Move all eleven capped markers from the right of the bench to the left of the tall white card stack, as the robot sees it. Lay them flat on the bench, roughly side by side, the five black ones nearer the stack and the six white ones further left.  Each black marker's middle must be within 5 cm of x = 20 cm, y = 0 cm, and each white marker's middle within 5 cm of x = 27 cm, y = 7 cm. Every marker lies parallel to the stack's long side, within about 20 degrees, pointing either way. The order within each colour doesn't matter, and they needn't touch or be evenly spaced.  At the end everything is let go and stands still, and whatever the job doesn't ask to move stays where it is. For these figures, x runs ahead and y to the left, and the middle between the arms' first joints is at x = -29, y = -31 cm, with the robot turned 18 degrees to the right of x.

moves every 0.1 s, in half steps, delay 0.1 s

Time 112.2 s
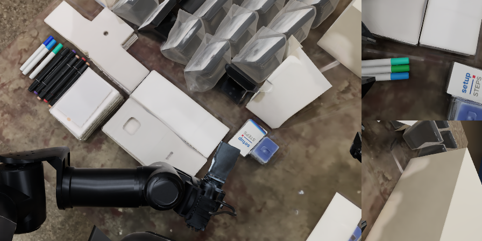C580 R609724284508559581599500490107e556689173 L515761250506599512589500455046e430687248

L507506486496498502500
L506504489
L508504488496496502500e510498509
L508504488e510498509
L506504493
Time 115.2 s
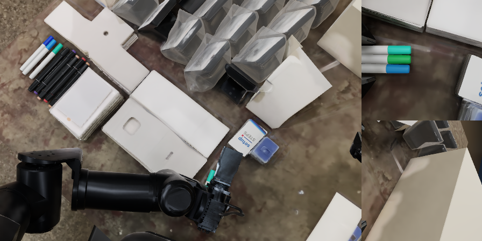C580 R609724284508559581599500490107e556689173 L518772248504599509592500460044e437688248

L500502500500500500482
L500500500500500500487
L500500500500500500492
L500500500500500500492
L500500500500500500492
L500476500500500500464
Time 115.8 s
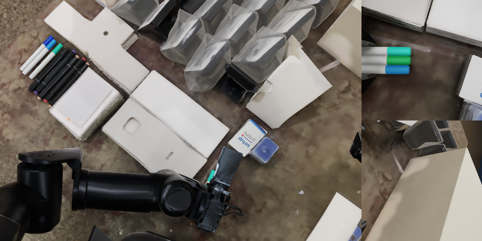C580 R609724284508559581599500490107e556689173 L518772248504599509592500460036e436687248

L500452500
L503440501
L503440501
L501464502
L503486501
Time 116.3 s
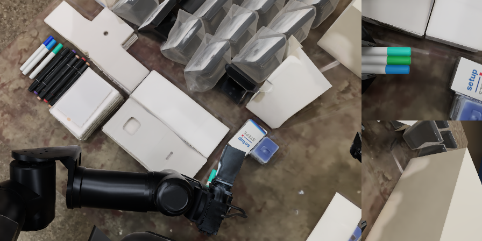C580 R609724284508559581599500490107e556689173 L519760247504599509592500460036e433687249

hold
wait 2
L477492518504508498490
L453486538507516497490
L449488544509514496490
L453486542508514494490
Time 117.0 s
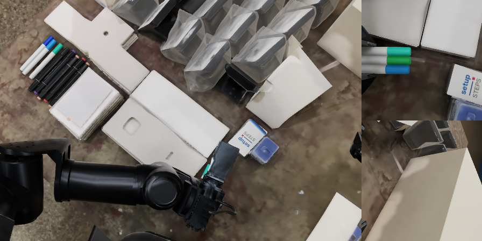C580 R609724284508559581599500490107e556689173 L512758253506599513589500453036e426684253

L449486544508516494490
L451488543507512497490
L451490543506510498490
L448490546506508498490
L450492546506506499490
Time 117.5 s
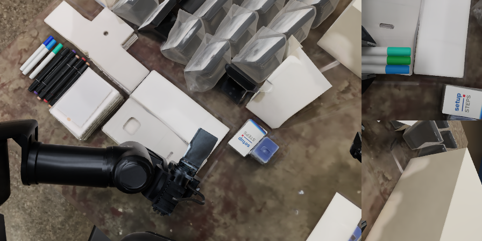C580 R609724284508559581599500490107e556689173 L499756263512598517583500444036e414678259

L451494543
L448496546
L450498546
L451498543502502499490
L447498545
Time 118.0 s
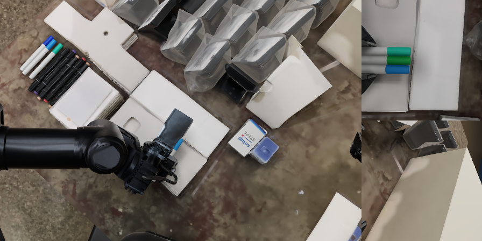C580 R609724284508559581599500490107e556689173 L486755274513598517581499442036e403670263

L448498546
L450496546
L446494545498502501490
L447494545
L449492548501502502490e477476501
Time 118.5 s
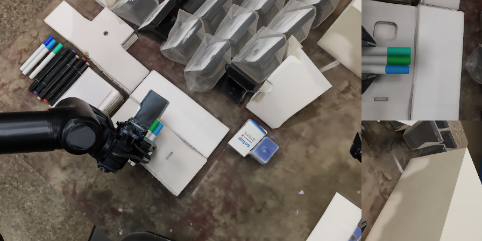C580 R609724284508559581599500490107e556689173 L474754284513598516580499440036e395662265

L446490547499504503490e477476501
L449492544
L449490544500504504490
L446488547500506504490
L449488548500504504490
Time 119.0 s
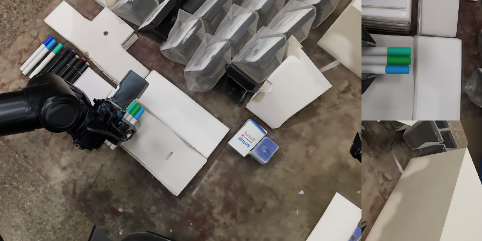C580 R609724284508559581599500490107e556689173 L462752293512598514578500437036e390656266

L448490546
L445492548501502506490
L446492545501502508490
L451494547502500506490
L445496550503498507490
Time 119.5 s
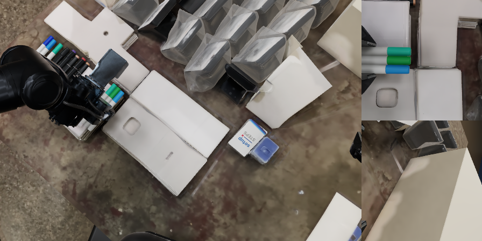C580 R609724284508559581599500490107e556689173 L448750305507599514576503436036e388650268

L447496545504498509490
L449496544503498507490
L446498545501498508490
L447500543502498510490
L449500544503498507490
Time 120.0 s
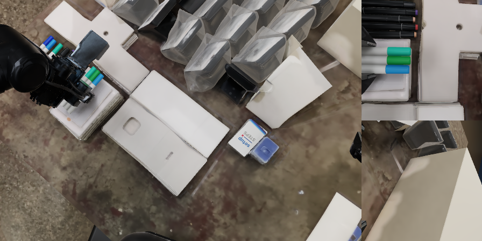C580 R609724284508559581599500490107e556689173 L437750315501599516577510437036e387648269

L445502544503498507490
L446502541503498507490e502502499
L449506539501500506490e504506500
L448510542
L453510538502498504490
